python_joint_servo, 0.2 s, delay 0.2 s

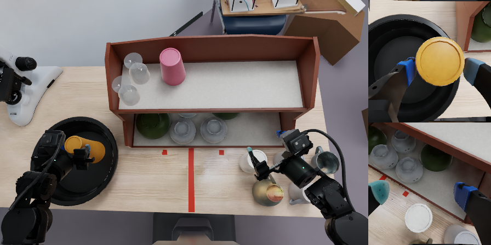R joints -39 64 16 118 51 14 -11, 268 -192 238, 70 39 -60, 49 -87 1, 87. L joints 29 -62 -25 102 -64 -8 42, 266 354 216, 57 0 -82, -3 -100 -2, 57. Camera 150 -3 850, 28 5 -96, 0 -100 -6
right.servo_j([-0.674, 1.120, 0.278, 2.059, 0.893, 0.241, -0.198])
right.gripper.move(0.087)
left.servo_j([0.502, -1.088, -0.441, 1.778, -1.109, -0.144, 0.742])
left.gripper.move(0.057)

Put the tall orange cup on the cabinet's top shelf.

right.servo_j([-0.706, 1.096, 0.269, 2.043, 0.859, 0.252, -0.174])
right.gripper.move(0.092)
left.servo_j([0.317, -1.201, -0.311, 1.892, -1.226, 0.015, 0.820])
left.gripper.move(0.016)
